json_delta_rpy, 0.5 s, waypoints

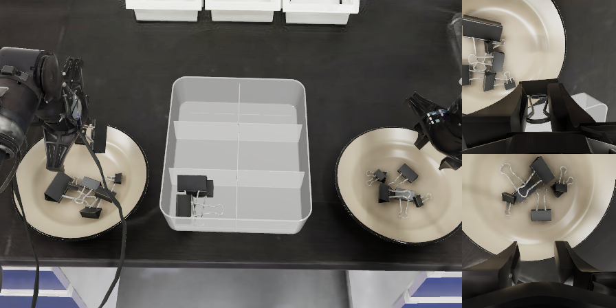R 483 -306 113, 24 -2 -97, 74 66 17, 35. L 483 257 155, 32 -3 -95, 94 -8 32, 18. Camera 3 18 853, 53 1 -84, 2 -100 1

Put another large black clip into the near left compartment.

{"right": {"position": {"x": -1.5, "y": -6.4, "z": -8.1}, "rotation": {"roll": -0.9, "pitch": 1.2, "yaw": -0.5}}, "left": {"position": {"x": 0.1, "y": 0.9, "z": -0.5}, "rotation": {"roll": 0.2, "pitch": 0.0, "yaw": -0.1}, "grip": 0.00}}
